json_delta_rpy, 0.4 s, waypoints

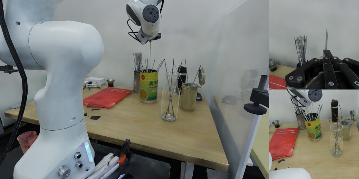R 695 15 413, 90 35 -26, 36 -93 2, 3. Camera -218 -335 386, 85 43 -31, 45 -89 0

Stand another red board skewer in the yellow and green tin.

{"arm": {"position": {"x": -17.0, "y": -5.5, "z": -58.4}, "rotation": {"roll": 1.4, "pitch": -0.4, "yaw": -0.2}, "grip": 0.00}}
